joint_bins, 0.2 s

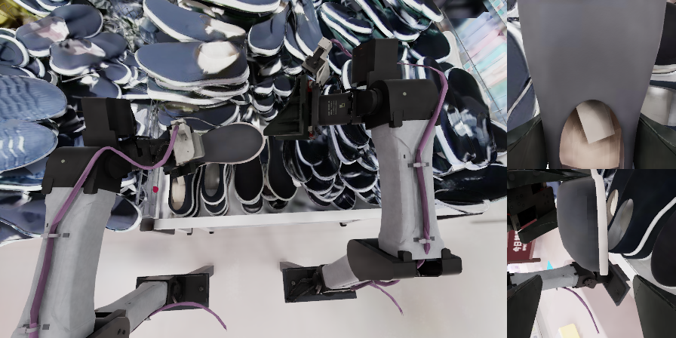R joints 1 104 123 -79 -63 9, 337 -73 377, 22 89 -39, 32 -44 -84, 74. L joints -3 84 90 -61 51 70, 335 104 297, 33 -79 -52, -93 -17 -32, 56. Camera 109 -5 764, 35 -4 -94, -5 -100 3

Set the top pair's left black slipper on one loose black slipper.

128 129 129 127 127 127 218 128 129 129 127 128 129 123
